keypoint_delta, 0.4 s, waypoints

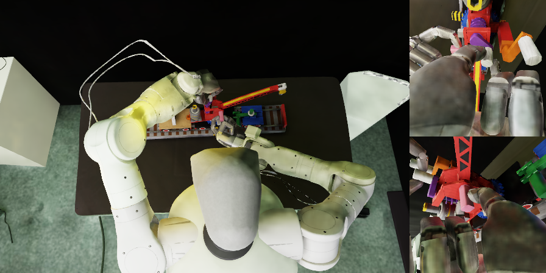R 50 1140 467, -19 17 97, 97 17 17, 13, tips -29 -86 195, -26 -104 195, -15 -76 99, 4 -80 92, 22 -87 79. L 6 1079 520, 0 100 0, 64 0 77, 15, tips -31 92 191, -30 114 191, -12 79 97, 5 80 91, 24 86 80. Camera 1301, -1 95 32, 100 1 0

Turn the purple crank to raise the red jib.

R500500500511502502489498498t500501501i500500500m500500500r500500500 L493500503490500491507500511t500500500m500500500
